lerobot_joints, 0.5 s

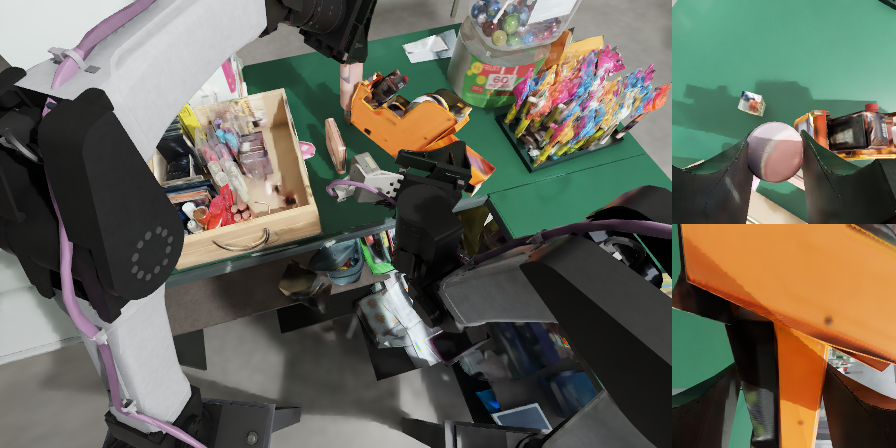R joints 36 108 32 68 43 -76, 397 -113 122, 99 -12 -10, 8 -16 98, 58. L joints -15 118 112 -32 19 15, 526 39 216, 62 -51 -59, -63 -77 1, 32. Camera 51 17 571, 45 6 -89, 8 -100 -3
{"right_j1.pos": 36.5, "right_j2.pos": 108.0, "right_j3.pos": 31.6, "right_j4.pos": 68.5, "right_j5.pos": 43.0, "right_j6.pos": -76.2, "right_grip.pos": 66, "left_j1.pos": -15.1, "left_j2.pos": 118.3, "left_j3.pos": 111.6, "left_j4.pos": -32.5, "left_j5.pos": 19.5, "left_j6.pos": 14.7, "left_grip.pos": 37}

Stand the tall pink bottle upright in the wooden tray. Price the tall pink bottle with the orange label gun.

{"right_j1.pos": 35.7, "right_j2.pos": 105.1, "right_j3.pos": 28.1, "right_j4.pos": 69.3, "right_j5.pos": 42.5, "right_j6.pos": -76.1, "right_grip.pos": 19, "left_j1.pos": -14.8, "left_j2.pos": 118.2, "left_j3.pos": 111.7, "left_j4.pos": -32.8, "left_j5.pos": 20.4, "left_j6.pos": 14.8, "left_grip.pos": 20}
